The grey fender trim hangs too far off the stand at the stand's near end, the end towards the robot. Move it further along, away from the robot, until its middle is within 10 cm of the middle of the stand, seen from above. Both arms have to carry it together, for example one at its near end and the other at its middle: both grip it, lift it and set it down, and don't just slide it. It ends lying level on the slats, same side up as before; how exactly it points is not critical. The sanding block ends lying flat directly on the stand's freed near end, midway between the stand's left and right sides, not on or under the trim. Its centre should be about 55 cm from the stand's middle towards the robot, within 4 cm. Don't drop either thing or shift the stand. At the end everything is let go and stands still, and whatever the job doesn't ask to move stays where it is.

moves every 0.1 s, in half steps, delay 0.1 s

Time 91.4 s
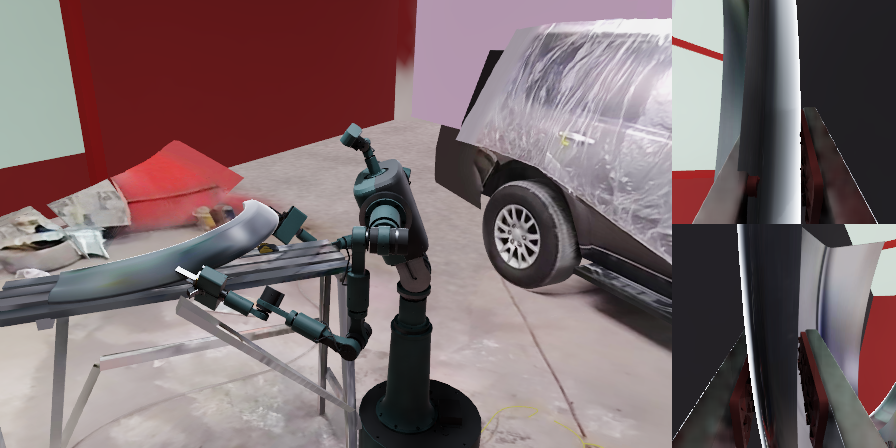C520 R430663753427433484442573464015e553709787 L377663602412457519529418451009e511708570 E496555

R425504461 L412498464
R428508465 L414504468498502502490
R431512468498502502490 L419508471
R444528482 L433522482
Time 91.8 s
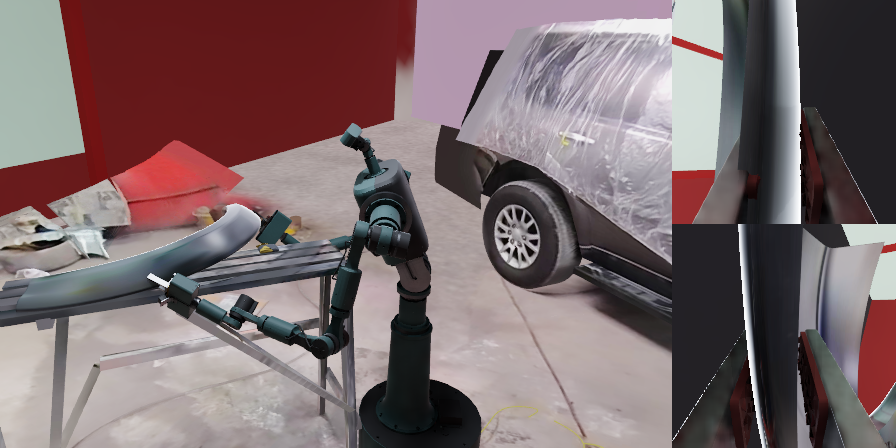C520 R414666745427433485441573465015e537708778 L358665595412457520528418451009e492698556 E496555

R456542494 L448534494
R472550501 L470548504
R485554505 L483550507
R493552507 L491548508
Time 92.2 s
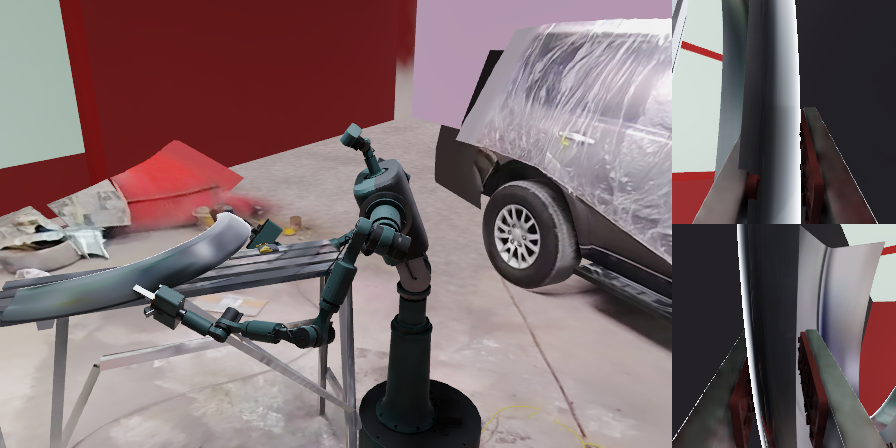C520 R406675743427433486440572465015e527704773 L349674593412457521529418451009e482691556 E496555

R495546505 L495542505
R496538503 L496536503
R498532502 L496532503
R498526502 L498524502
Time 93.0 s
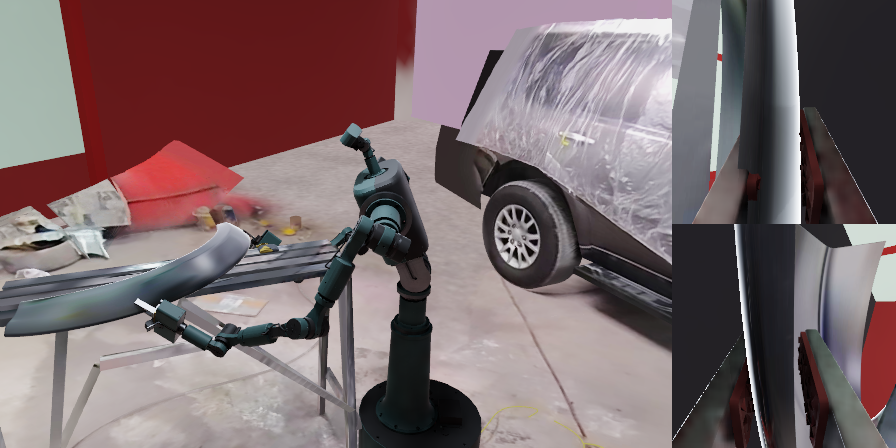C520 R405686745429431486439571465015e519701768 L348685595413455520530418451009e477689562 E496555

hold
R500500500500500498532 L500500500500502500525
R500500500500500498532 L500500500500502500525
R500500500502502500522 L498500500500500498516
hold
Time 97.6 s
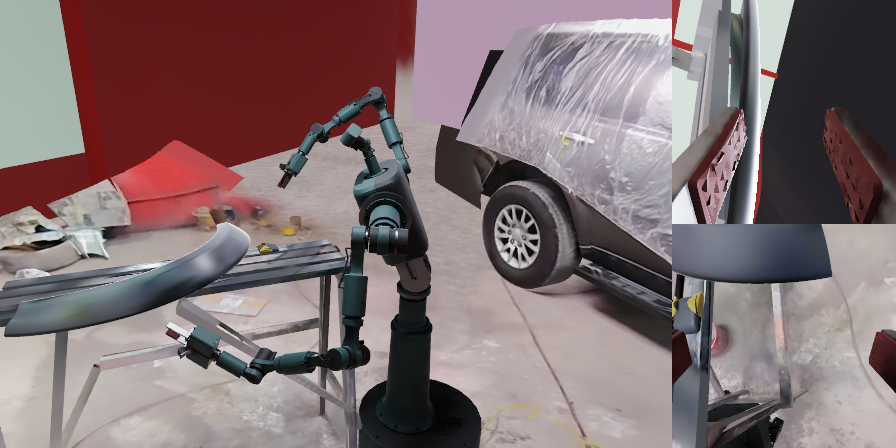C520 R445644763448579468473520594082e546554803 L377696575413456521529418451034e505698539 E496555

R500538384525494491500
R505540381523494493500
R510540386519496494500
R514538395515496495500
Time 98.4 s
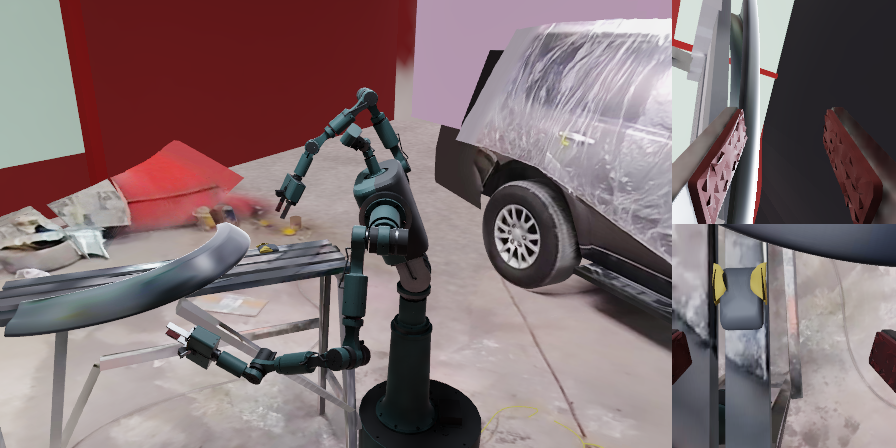C520 R448659719455588486470500595082e534550752 L377696575413456521529418451034e505698539 E496555

R512516449
R512514457
R506508478
R501502494
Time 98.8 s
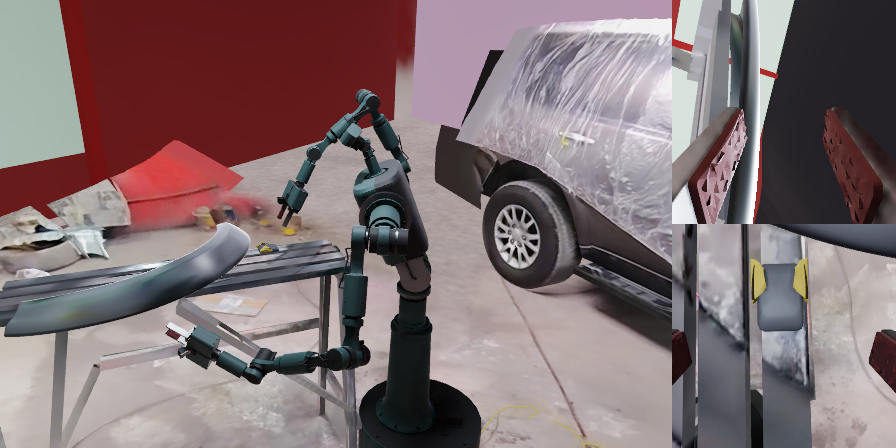C520 R450662709455588486470500595082e535552744 L377696575413456521529418451034e505698539 E496555

hold
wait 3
R492514500
R485526497
R478538492
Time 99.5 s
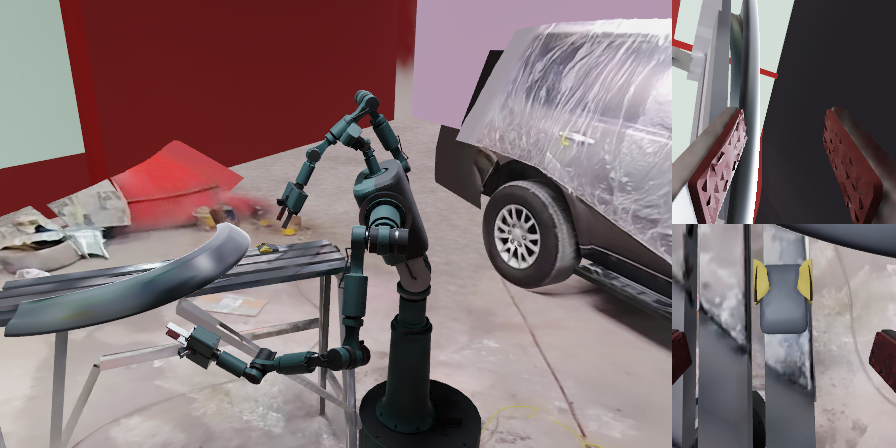C520 R449664708455588486470500595082e533554743 L377696575413456521529418451034e505698539 E496555

R472546491
R472552491
R472556491
R474550493
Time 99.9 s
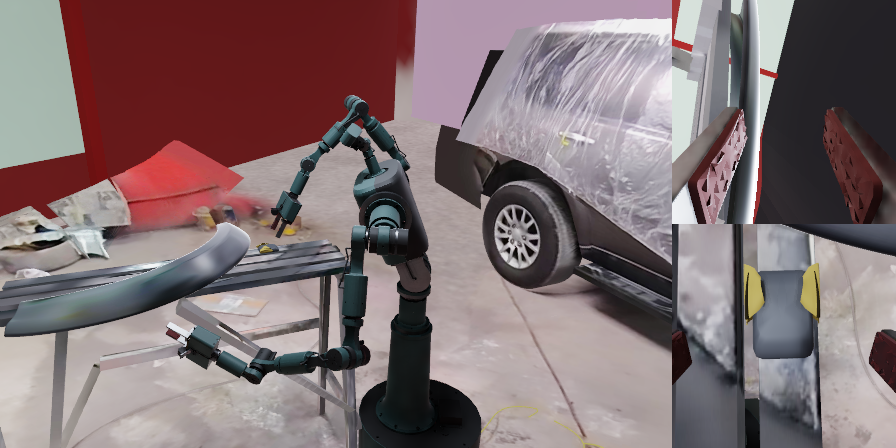C520 R443674706455588486470500595082e523558741 L377696575413456521529418451034e505698539 E496555

R478548494e451528501
R480540494
R482534493
R489528494
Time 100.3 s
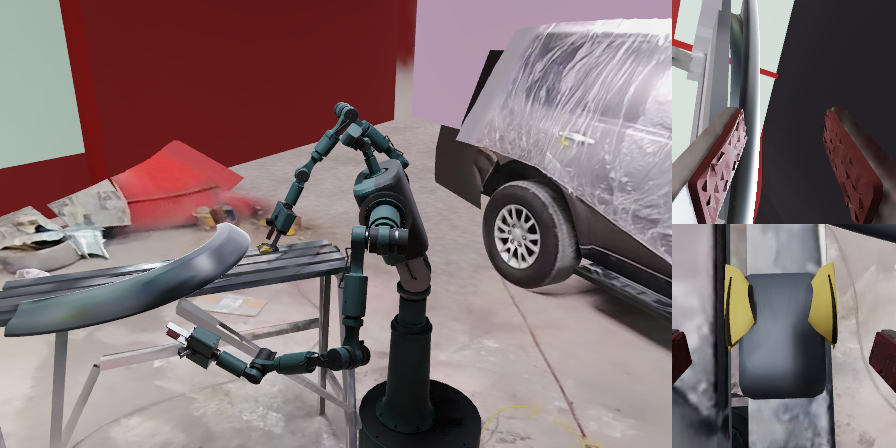C520 R438683705455588486470501595082e514564741 L377696575413456521529418451034e505698539 E496555

R491524498
R494512499498498500460
R498502500498498500460
R500500500500500500472e503500493
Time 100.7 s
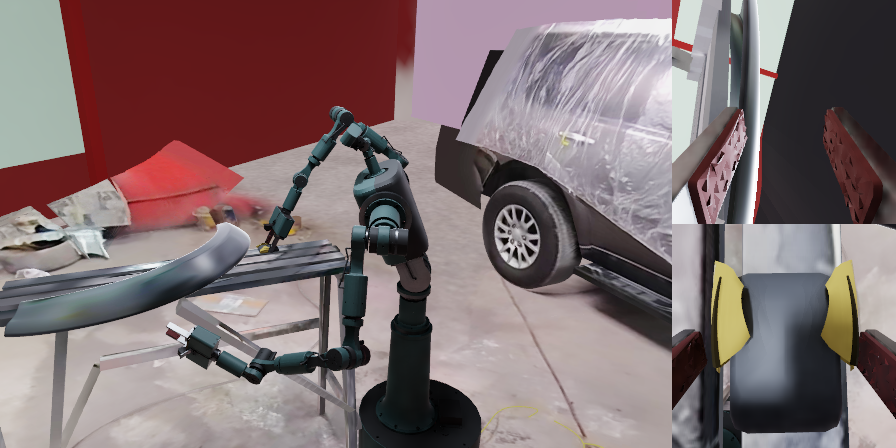C520 R437687704455588485469500595059e510567740 L377696575413456521529418451034e505698539 E496555

R500500500500500500490e506500489
R498500500500502500490
R500500500500502500490
hold
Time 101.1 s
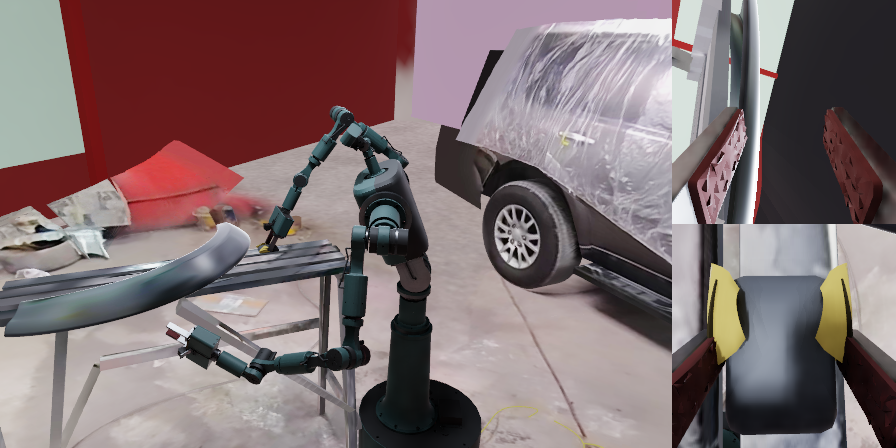C520 R436687704455588485470501595051e510567740 L377696575413456521529418451034e505698539 E496555

hold
hold
hold
hold
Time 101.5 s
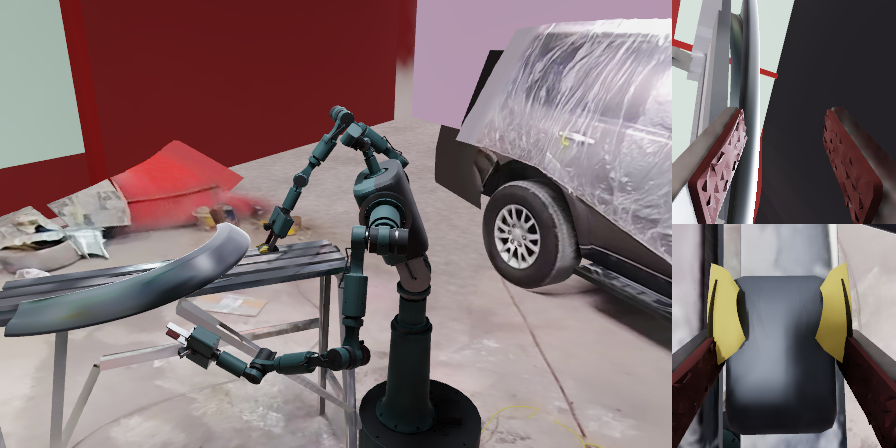C520 R436687704455588485470501595051e511567739 L377696575413456521529418451034e505698539 E496555

R504480499500498500490
R510462498500496500490
R516462499500484500490
R520466496500474500490
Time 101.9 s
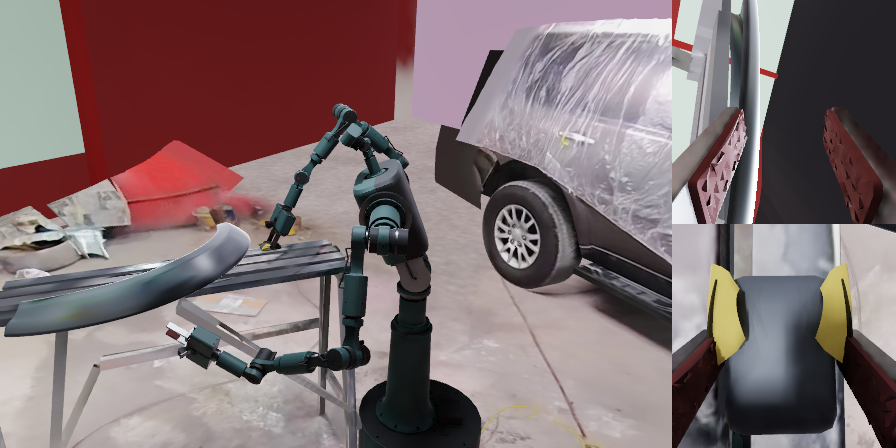C520 R439683704457589484466501594051e513565741 L377696575413456521529418451034e505698539 E496555

R528472497500466500490
R536472495498460500490
R544476494498458500490
R549482492500458500490
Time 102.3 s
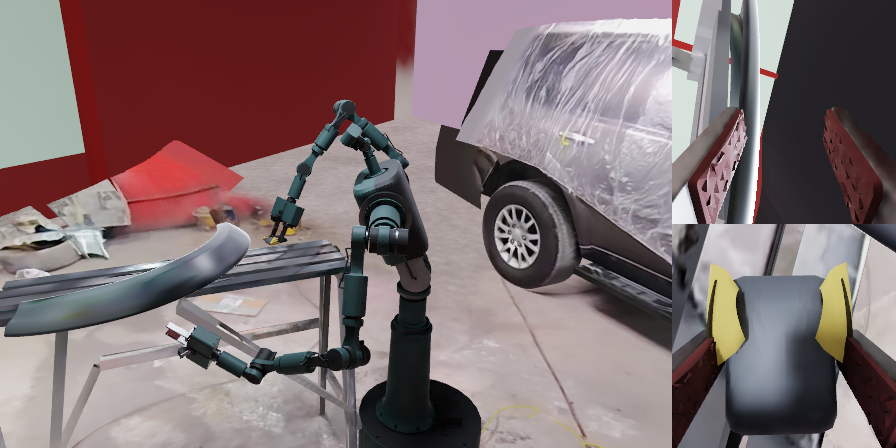C520 R446677703462588472442500581051e512560756 L377696575413456521529418451034e505698539 E496555

R553486492500456500490
R556488493498456498490
R560492492498456498490
R562494492500458500490
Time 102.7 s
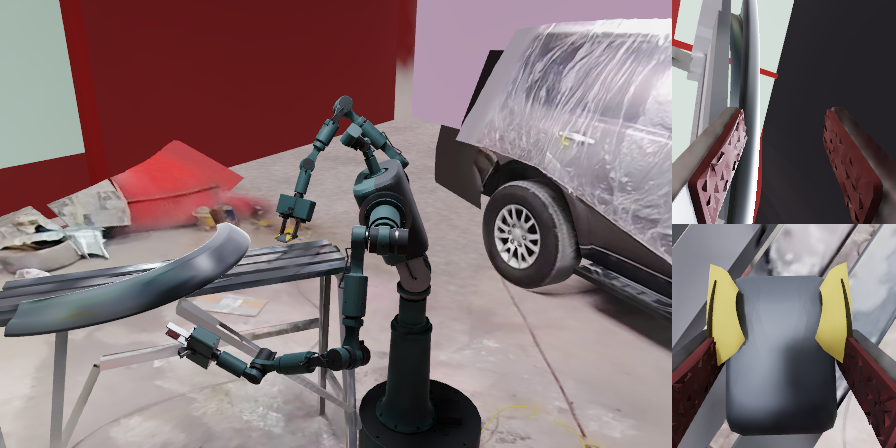C520 R457674702474588461418500557051e511559770 L377696575413456521529418451034e505698539 E496555

R564498494500458500490
R568500493500458500490
R566502491500458500490
R562504492500458498490
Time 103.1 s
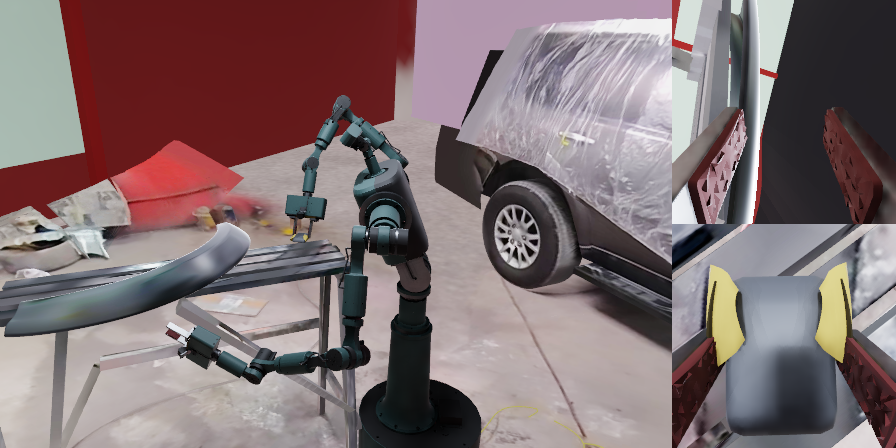C520 R472674700487589455404500528051e509561779 L377696575413456521529418451034e505698539 E496555

R556506493498460498490
R552508494498460500490
R548512495500462500490
R542514496500466500490
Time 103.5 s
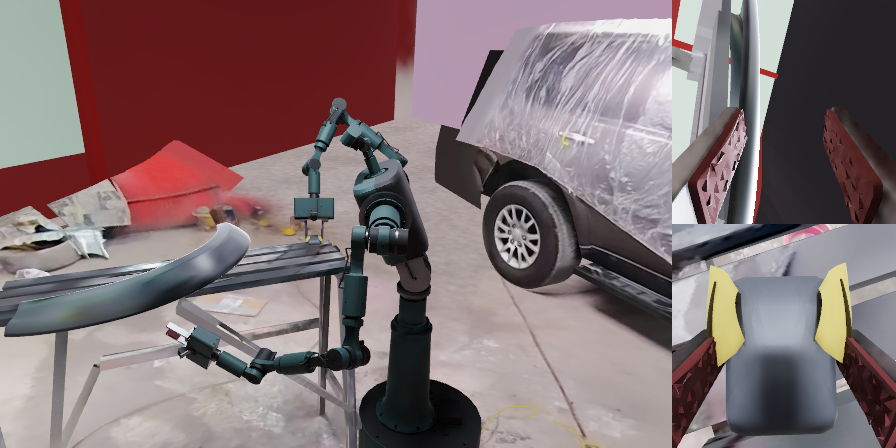C520 R483676699502588453400500497051e505564784 L377696575413456521529418451034e505698539 E496555

R536516495500470500490
R530518496500474500490e484512491
R526520497500476498490
R522520498500480498490
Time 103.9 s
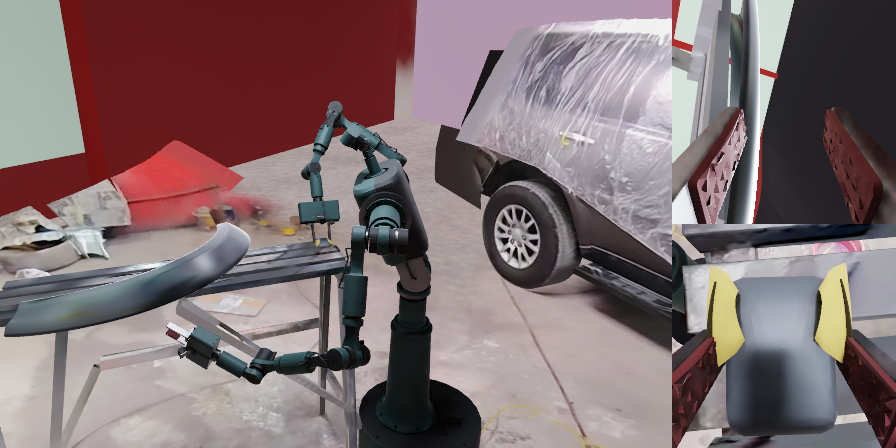C520 R490679699512588454403500475051e502568785 L377696575413456521529418451034e505698539 E496555

R518526499500488500490
R518532497
R510528498
R504524499
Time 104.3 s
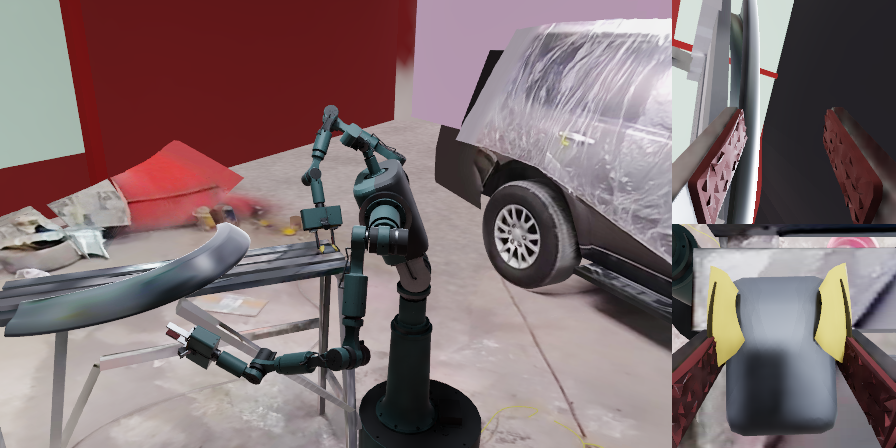C520 R494685698516588455405501468051e498572783 L377696575413456521529418451034e505698539 E496555

R502512500
hold
hold
hold
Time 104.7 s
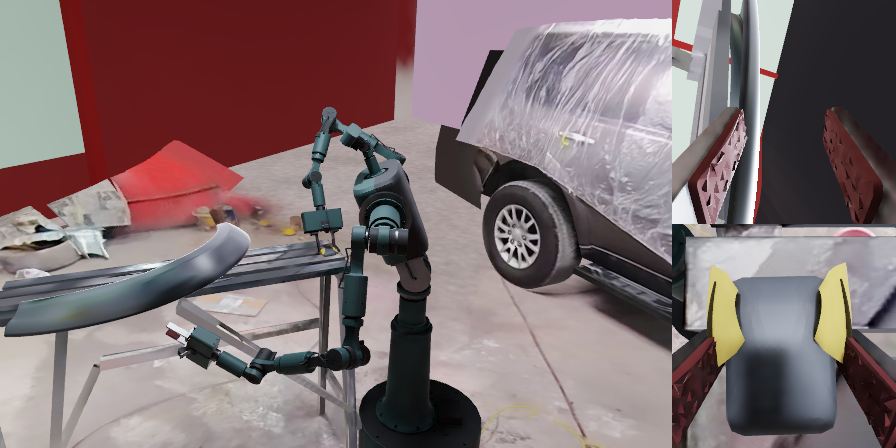C520 R494687698516588455405501468051e496573783 L377696575413456521529418451034e505698539 E496555

R500500500500500500526
R500500500500500500526
R500498498500500500514
hold
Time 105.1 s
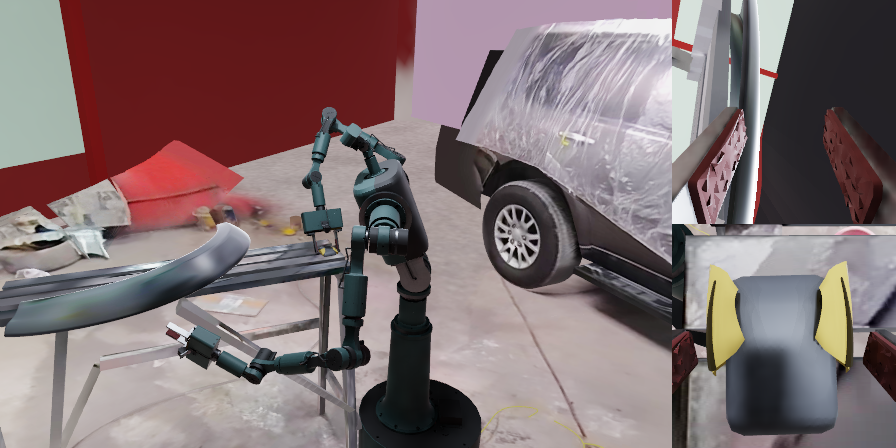C520 R494687698516588455405501468076e496573783 L377696575413456521529418451034e505698539 E496555

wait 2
R498484509
R493466516
R490448522
R491438526
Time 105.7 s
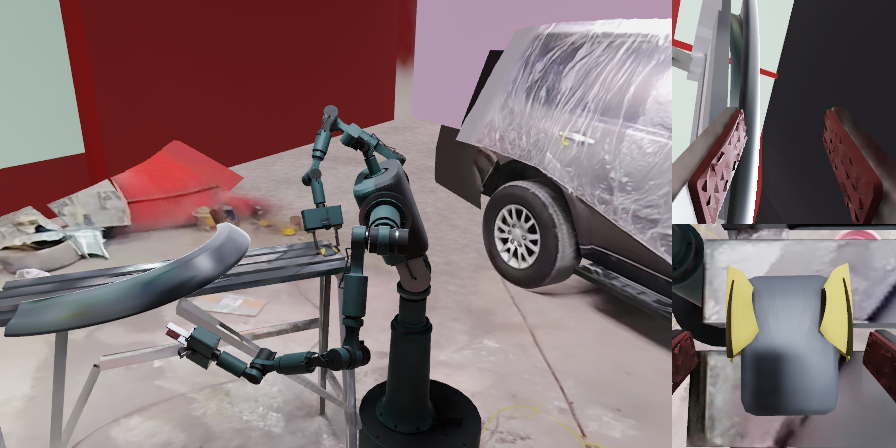C520 R495683700517588456406502467076e499571785 L377696575413456521529418451034e505698539 E496555

R490438524
R490440522
R491448518
R493452516
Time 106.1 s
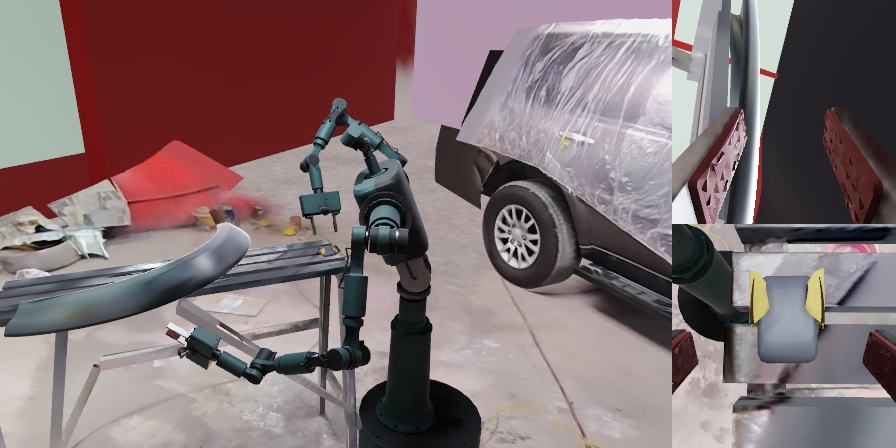C520 R493670705517588456406502467076e507565791 L377696575413456521529418451034e505698539 E496555

R494462511
R494470509
R497484505
R500494500
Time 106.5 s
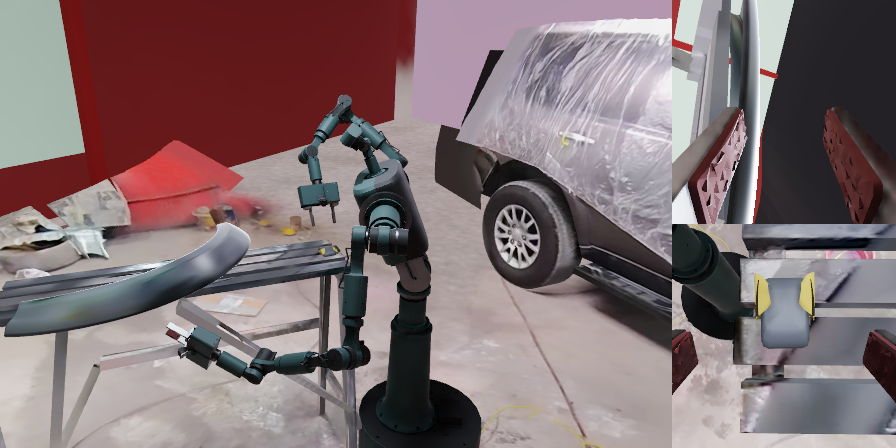C520 R491663708517588456406502467076e512562794 L377696575413456521529418451034e505698539 E496555

hold
hold
hold
hold
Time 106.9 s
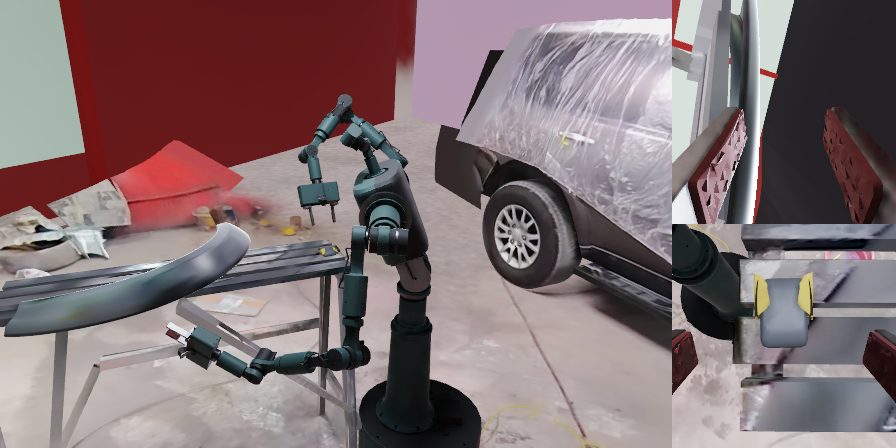C520 R491663708517588456406502467076e512562794 L377696575413456521529418451034e505698539 E496555

hold
hold
hold
hold
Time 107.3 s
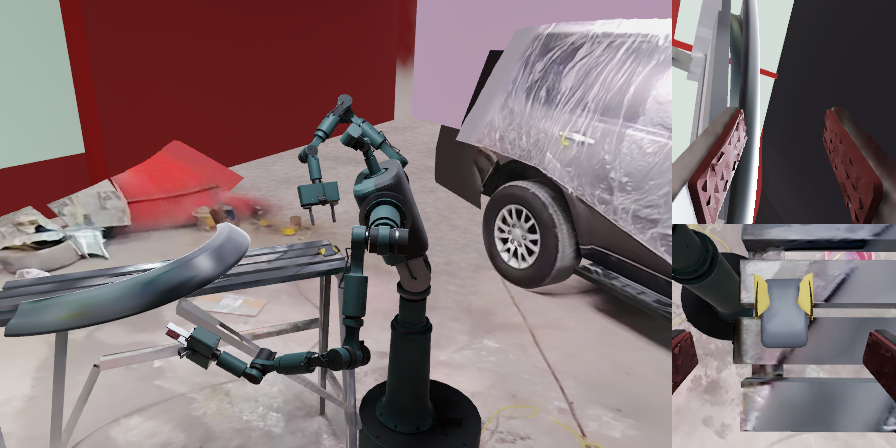C520 R491663708517588456405502467076e512562794 L377696575413456521529418451034e505698539 E496555

hold
hold
hold
hold
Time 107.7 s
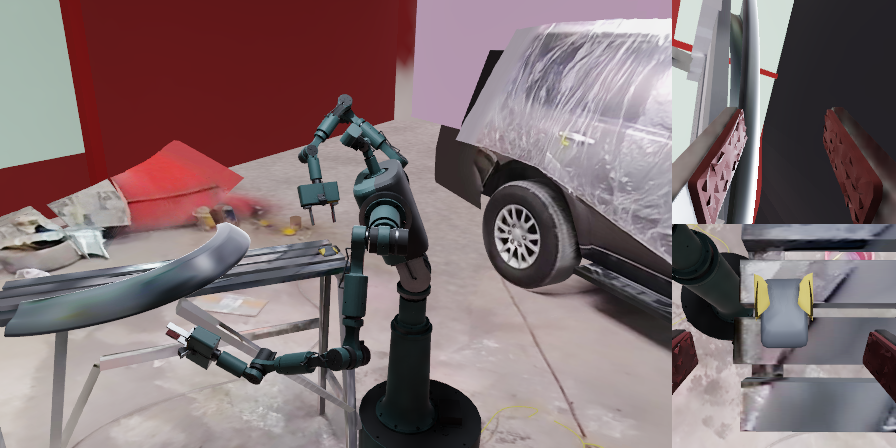C520 R491663708517588456405502467076e512562794 L377696575413456521529418451034e505698539 E496555

done
